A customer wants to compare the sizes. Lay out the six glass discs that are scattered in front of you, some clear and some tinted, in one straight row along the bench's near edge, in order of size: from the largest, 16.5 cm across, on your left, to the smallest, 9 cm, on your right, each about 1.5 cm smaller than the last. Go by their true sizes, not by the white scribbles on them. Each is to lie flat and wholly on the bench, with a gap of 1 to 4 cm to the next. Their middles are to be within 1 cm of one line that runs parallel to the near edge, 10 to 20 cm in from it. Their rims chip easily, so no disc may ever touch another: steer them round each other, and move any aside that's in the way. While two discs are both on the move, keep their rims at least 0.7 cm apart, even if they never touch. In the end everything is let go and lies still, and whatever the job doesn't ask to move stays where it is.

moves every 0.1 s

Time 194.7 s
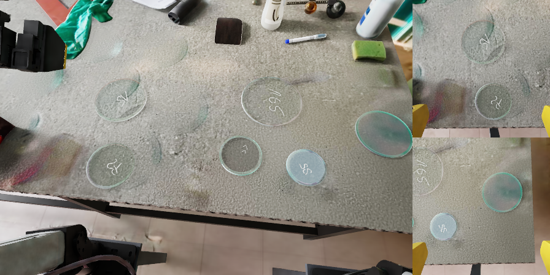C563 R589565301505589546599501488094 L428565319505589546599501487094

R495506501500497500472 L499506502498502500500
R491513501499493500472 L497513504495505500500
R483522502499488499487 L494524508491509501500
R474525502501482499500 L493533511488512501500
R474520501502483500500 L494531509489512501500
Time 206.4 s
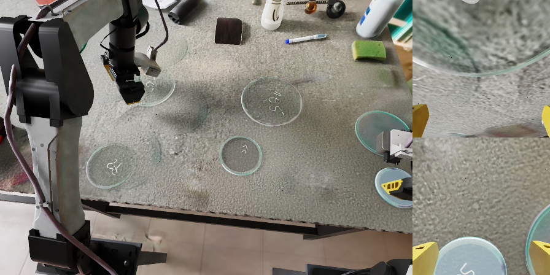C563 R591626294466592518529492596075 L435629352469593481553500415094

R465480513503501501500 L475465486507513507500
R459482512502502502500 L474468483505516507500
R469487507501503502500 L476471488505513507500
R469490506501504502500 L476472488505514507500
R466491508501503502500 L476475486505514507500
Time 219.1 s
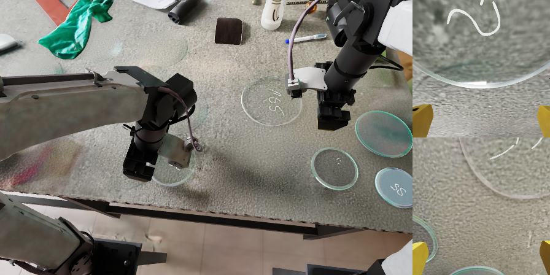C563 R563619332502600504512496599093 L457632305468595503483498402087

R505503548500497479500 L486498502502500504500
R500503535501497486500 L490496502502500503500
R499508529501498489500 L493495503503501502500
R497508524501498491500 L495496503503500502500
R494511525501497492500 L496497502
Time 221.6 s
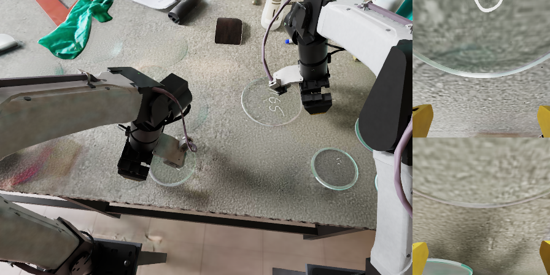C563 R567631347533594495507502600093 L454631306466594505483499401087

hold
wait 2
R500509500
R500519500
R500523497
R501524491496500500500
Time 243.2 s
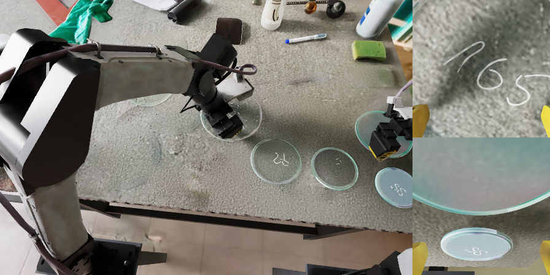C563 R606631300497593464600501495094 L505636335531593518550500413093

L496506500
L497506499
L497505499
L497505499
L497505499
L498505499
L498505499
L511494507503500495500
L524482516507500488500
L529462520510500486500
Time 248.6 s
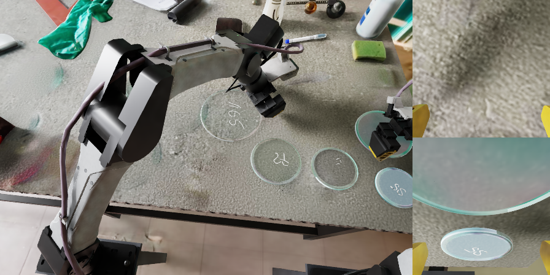C563 R606631300497593464600501495094 L535635350544587521542500409093

L493511495498499503500
L491515495498499503500
L491518496
L486513494499499503500
L478510488497499506500
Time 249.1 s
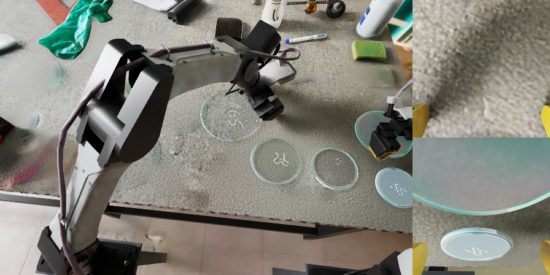C563 R606631300497593464600501495094 L535637349545587521541500409093

L473510484495500508500
L471508485496500508500
L468508487496500508500
L466508488496500509500
L466507489496499509500
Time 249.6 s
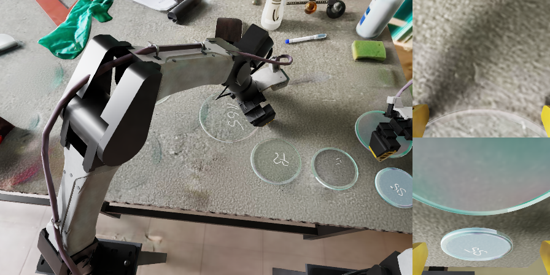C563 R606631300497593464600501495094 L528637344541589518539500408093

L466507489496498509500
L465507489496497508500
L464506489496497508500
L464506490496496507500
L464506490497496506500
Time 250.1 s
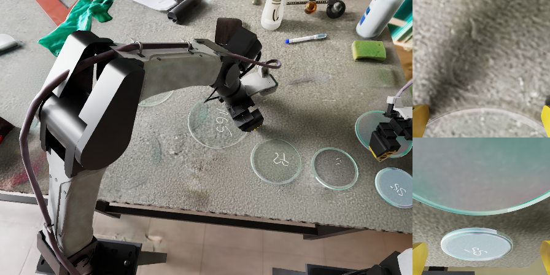C563 R606631300497593464600501495094 L520637340537592515539499408093

L465506490498495506500
L465506489498495506500
L465506489498495505500
L465505489498494505500
L465505489497494504500
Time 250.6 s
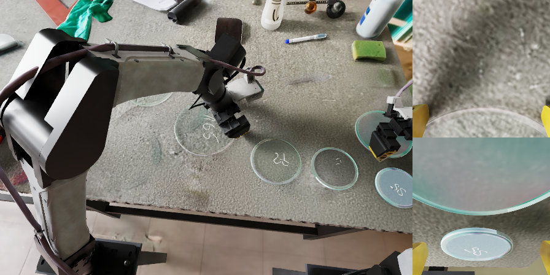C563 R606631300497593464600501495094 L511637336535592515541500409093

L468505490498495504500
L472505491498495504500
L475504492498496504500
L477504493498496504500
L478504493498496503500
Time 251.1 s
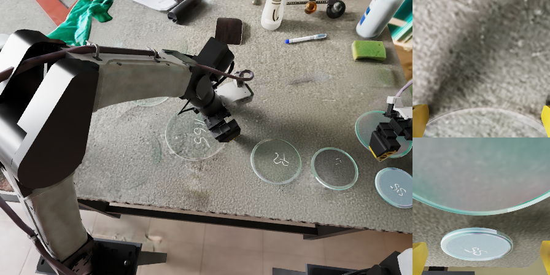C563 R606631300497593464600501495094 L505637333534593516543499410093

L478504494498496503500
L480504494498496503500
L481502495498497503500
L482501494498497503500
L483501495498497503500
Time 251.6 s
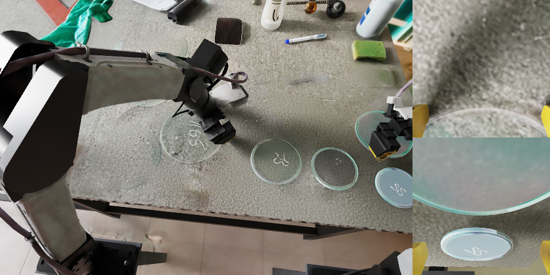C563 R606631300497593464600501495094 L502637332534593516544499410093

L486500496498497503500
L488500497499497503500
L488500498499497502500
L488500498499497503500
L488500497499497503500
L491500499499498502500
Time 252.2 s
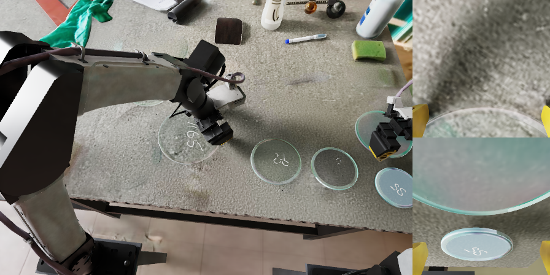C563 R606631300497593464600501495094 L500637331533593515545499411093

L494500500
L496500501
L498500501
hold
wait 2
L496502499
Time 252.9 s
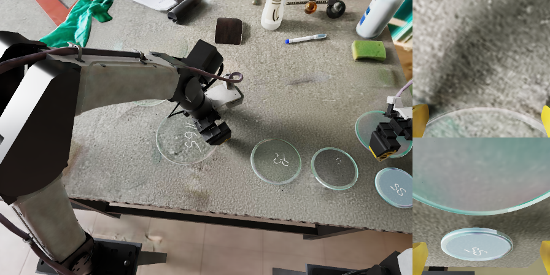C563 R606631300497593464600501495094 L499637331532594515546499411093

L493503498
L487503493
L483503490
L480503488500503500500
L479503487500504500500
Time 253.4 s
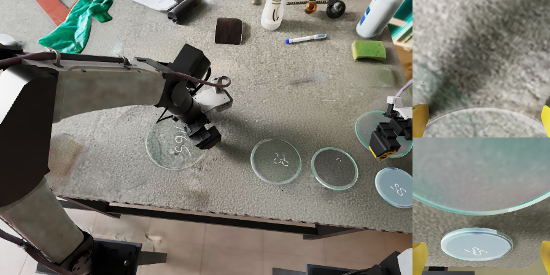C563 R606631300497593464600501495094 L493638328530594516548499412093

L480502488500506500500
L481502487500508499500
L481502488500509499500
L481502487500511499500
L482502488500512499500
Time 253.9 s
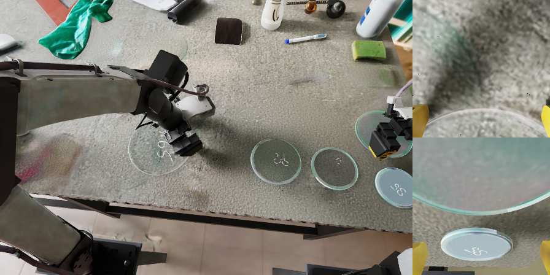C563 R606631300497593464600501495094 L481638324530594515543500410093

L482501488500512498500
L482501488500513498500
L481501489500514498500
L482501490500514498500
L482501490500514498500
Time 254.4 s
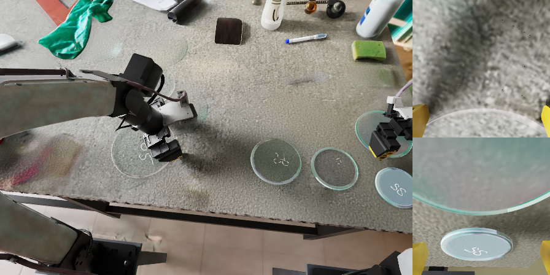C563 R606631300497593464600501495094 L471638320532594511534500406093

L482501490501514498500
L481501491501514498500
L481501492500514498500
L481501493500514498500
L481502494501514498500
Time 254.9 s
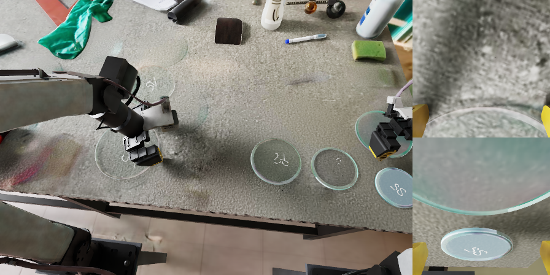C563 R606631300497593464600501495094 L461637318534594507523498403093

L480502494502514499500
L479502495502513499500
L478502496502513499500
L477502497502512499500
L477502499502512500500
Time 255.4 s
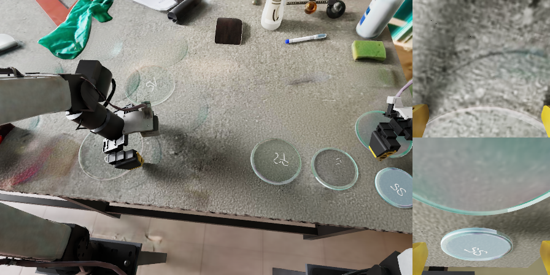C563 R606631300497593464600501495094 L451637315536593503514498401093

L478503500502512500500
L478503502502512500500
L476503504502511500500
L475504506502511500500
L475504507502510501500
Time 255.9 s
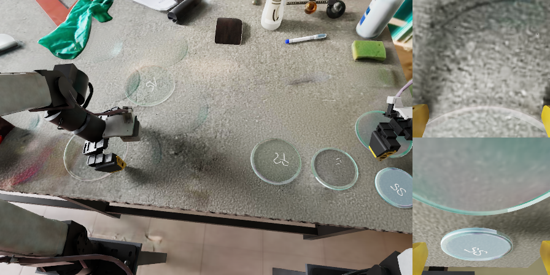C563 R606631300497593464600501495094 L441637313538592500505498400093

L476504508502509502500
L479504508503508502500
L482504509503507503500
L484504509502506503500
L485504510502506503500
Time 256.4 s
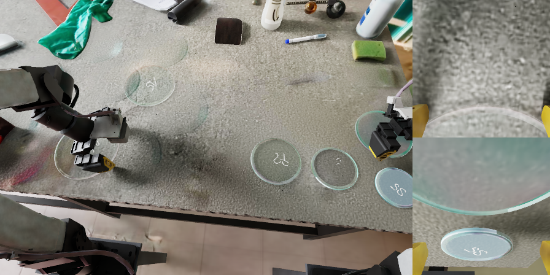C563 R606631300497593464600501495094 L435637313539592498500498400094

L485504510502505503500
L487504509502504503500
L487502509502504504500
L487501509502504504500
L489501510502504503500
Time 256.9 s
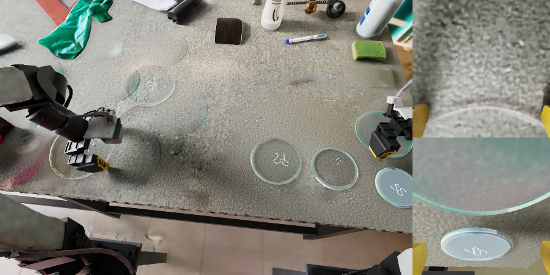C563 R606631300497593464600501495094 L432637313538592497498498400094

L492501510502504503500
L495501511502503502500
L496501511503503502500
L496501511503503502500
L496501511503503502500
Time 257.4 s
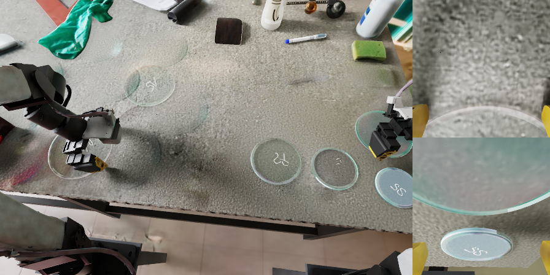C563 R606631300497593464600501495094 L431637313538592497497498400094

L496501510502502501500
L497501509502502501500
L497501510503502501500
L498501507
L498501507
L498501506
L498501506
R500509501 L497501508
R500518501501501500500 L495501510
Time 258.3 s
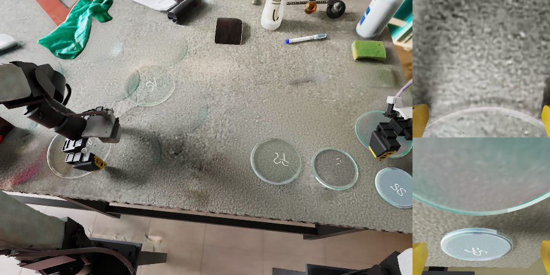C563 R607632301498594466600500495094 L431637314538593496496497400094

R499521499 L494501511
R496522493497501502500 L494501511
R496516492496501502500 L496501508
R497510493497501502500 L497501506
R497507494497501501500 L507489510504501496500
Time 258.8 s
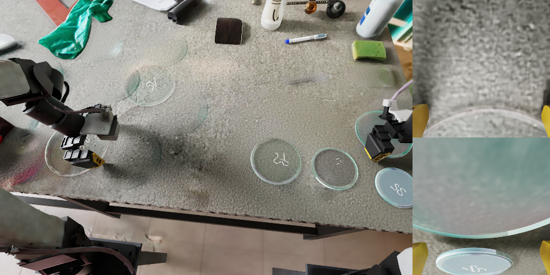C563 R607636301498594466600500495094 L429637316537593496495498400094

R497507494 L516478515507501492500
R497507494 L522470520509501489500
R497507494 L526460519510501488500
R498506495 L527452517511501489500
R499505501 L525457520511497491500
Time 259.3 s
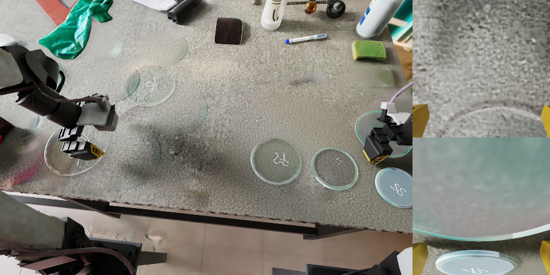C563 R606637300497593465600501495094 L431629320540592501495503400094

R499505505 L521466522509493492500
R500505514 L521472527506486491500
R502504522 L522471534505480491500
R502504528501492501500 L524472540505476491500
R501504531503485501500 L525474541504473491500
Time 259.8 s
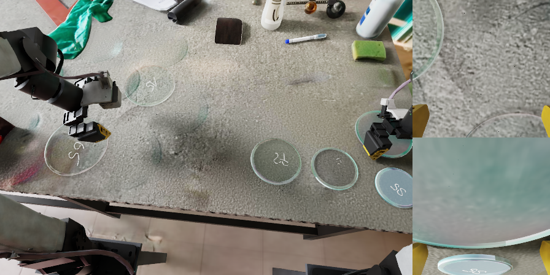C563 R608637304498592462600500494094 L434623331539591515514510401094

R499504531503480501500 L525478539502472490500
R498504531502477501500 L524480538501472489500
R497504531502475501500 L522483537500471490500
R496504531502474501500 L521486537498471490500
R494504530502474502500 L521488536498471491500
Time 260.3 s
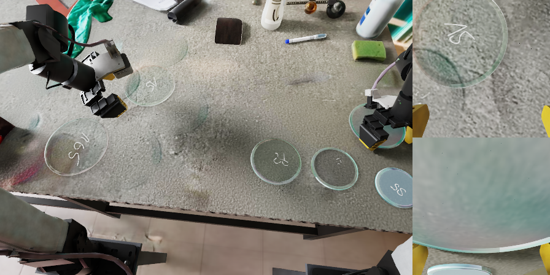C563 R608637313507593463598500520094 L439620346535588531547512413094

R492504531503474502500 L520488537498471491500
R489504530502474502500 L519487537498472491500
R487504530502475502500 L518487538499472492500
R484504529501476502500 L519487538500472492500
R483504528501477503500 L519487537500472492500
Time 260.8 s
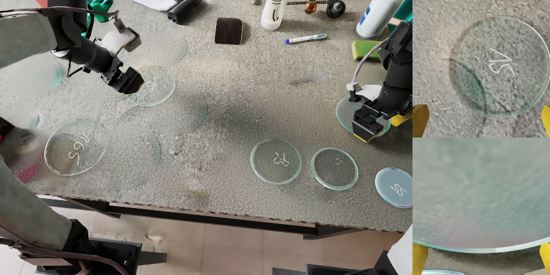C563 R605637322517593468588500547094 L443618361526587541575509434094

R481504527501479503500 L519488537500472492500
R480504525501480503500 L518488538500471492500
R478504524501480503500 L518488539500471492500
R477505523500481503500 L518488538500472492500
R476505522500481503500 L517497535498472493500
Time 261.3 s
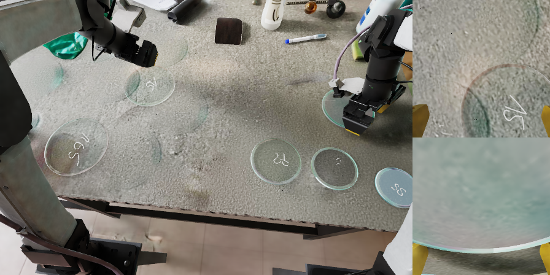C563 R600637330523593473576500566094 L446617376513587547593505464094

R475505521500482503500 L517505532497472494500
R474505519500483503500 L516518528496473495500
R474505518500484503500 L515526524495475496500
R479505515500487503500 L514520517496481496500
R478505514500487503500 L512518511497485496500
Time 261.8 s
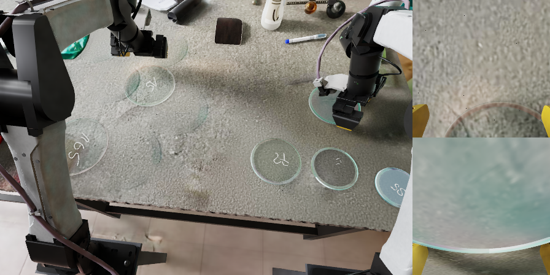C563 R594637335528593477563500578094 L448628386500591542600503494094

R476505514500486503500 L512515508498488497500
R472505516500485503500 L513507506499493497500
R470505516500485504500 L514502503500496497500
R470505515499485504500 L514496502501499497500
R470505514499486504500 L514492503502500497500
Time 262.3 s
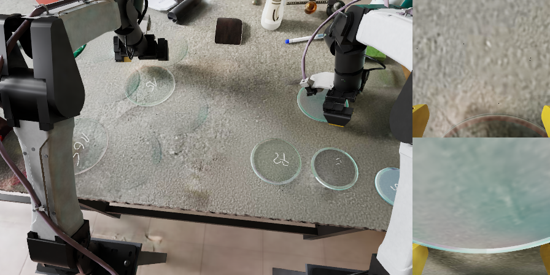C563 R587637339531593482550500586094 L447633387496592539600503503094

R470505513499486504500 L515492503502501497500
R469505511499486504500 L515492503502501497500
R469505509499487504500 L513494502501501497500
R471505509499488503500 L509497501
R475505507499490504500 L504498500
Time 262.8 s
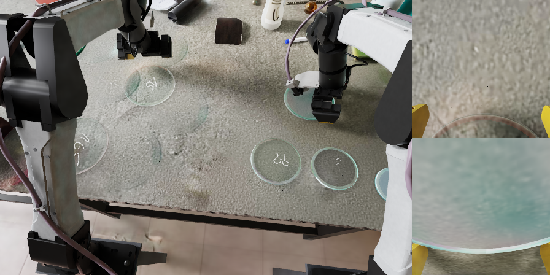C563 R579637342533593486539500592094 L451631388497591541600502503094

R478505506499491504500 L502500500
R479505505499492504500 L502501499
R479505506499492504500
R480505505499492503500
R481503505499493503500
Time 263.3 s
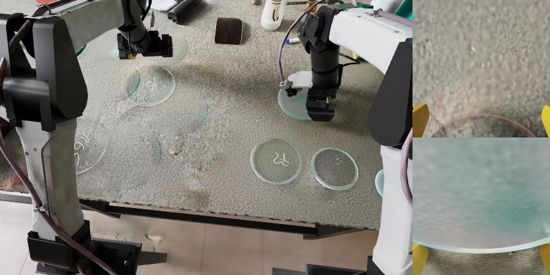C563 R575637343534593488534500594094 L451631388499592540600500502094

R483500504499493503500
R485500504499494504500
R487500504499495503500
R489500504499496503500
R489500504500497503500
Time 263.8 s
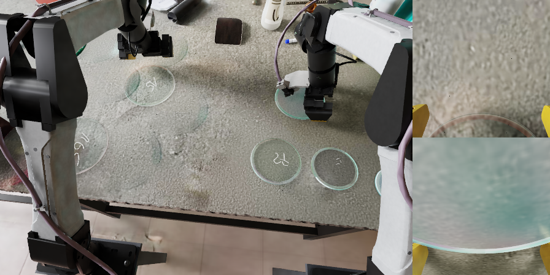C563 R574637344533594489531500595094 L451631388499592540600500502094

R490500503500497502500
R490500502499497502500
R492500502499497502500
R495501501
R498501500
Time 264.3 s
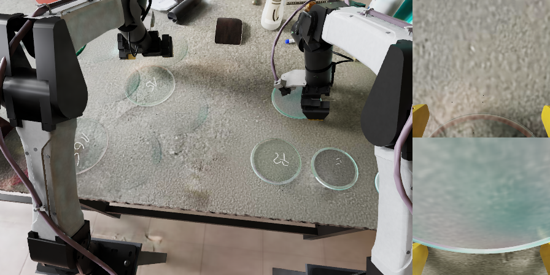C563 R571637345532594490529501596094 L451631388499592540600500502094

hold
hold
R497504499
R494507499500498500500
R487506501500496500500
R482506499499493500500
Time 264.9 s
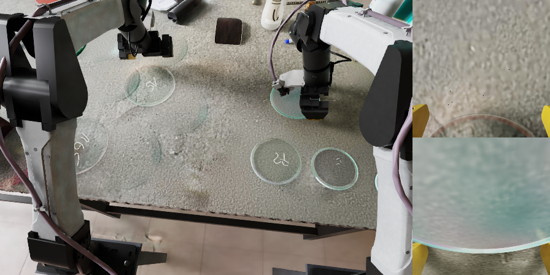C563 R570637345533594490526501596094 L451631388499592540600500502094

R478506500499492501500
R477506501499491501500
R477506501499491501500
R476506501499491501500
R476506501499491501500
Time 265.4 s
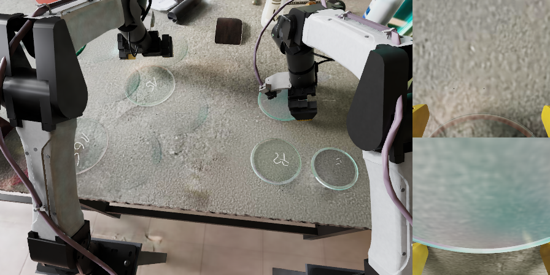C563 R561637346534594494515501599094 L451631388499592540600500502094

R476506501499491501500
R477506500499491501500
R477506500499492501500
R477506499499492501500
R477506499499492501500
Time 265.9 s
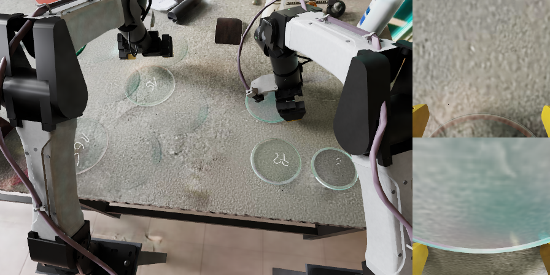C563 R553637346534594497504501600094 L451631388499592540600500502094

R478506497499491501500
R478506497499491501500
R478506496499491501500
R477506495499491501500
R477506494499491501500
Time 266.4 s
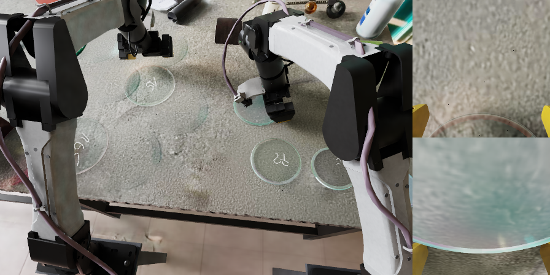C563 R544637346534594502492501600094 L451631388499592540600500502094

R477506493498491501500
R478506492498490501500
R479505491498490501500
R479505490498490501500
R478505488498489501500
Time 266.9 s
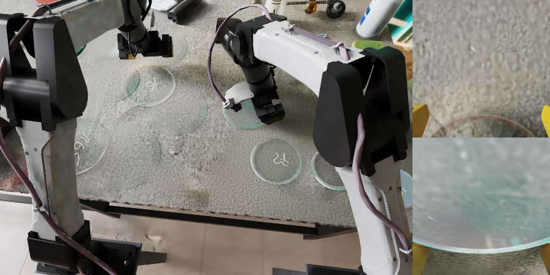C563 R537637345535594507481500598094 L451631388499592540600500502094

R476504486497488501500
R475504484497488502500
R474503483497487502500
R474502482496487502500
R475502481496487502500
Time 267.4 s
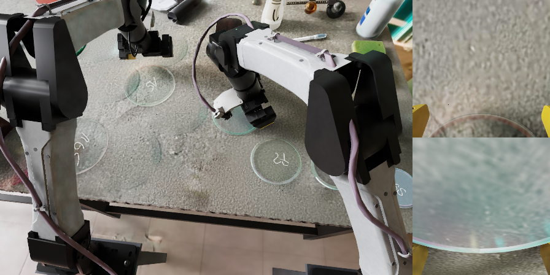C563 R529637343535593512466500594094 L451631388499592540600500502094

R475503480497486502500
R477503479497485502500
R478502479496484502500
R479502479496484501500
R480503479496483501500
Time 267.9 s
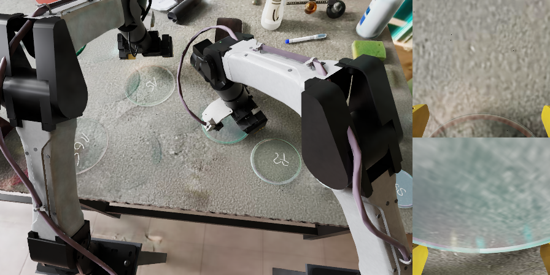C563 R520637339533593519450500587094 L451631388499592540600500502094

R480503477496481501500
R481503476496479500500
R481503475496479501500
R482503475496478501500
R484503474495478501500
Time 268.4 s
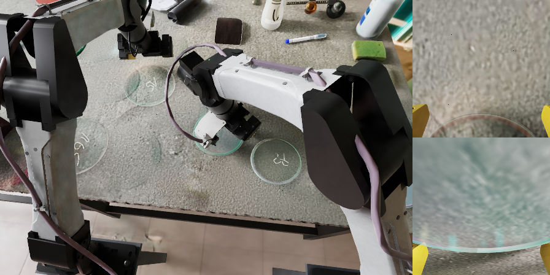C563 R513637334527592527430500571094 L451631388499592540600500502094

R484503472495478500500
R486503472495479500500
R489503472496481500500
R493503476496484500500
R496503478496487500500
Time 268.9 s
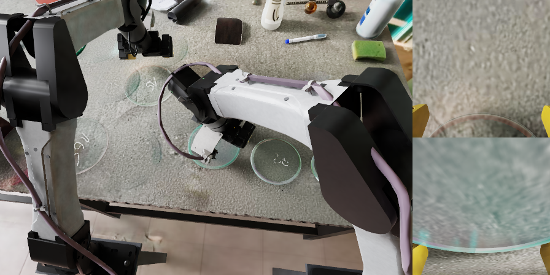C563 R507637328520592533415500553094 L451631388499592540600500502094

R498503480496489499500
R498503480496490499500
R499503480496490499500
R499502481497491499500
R500501481497492499500
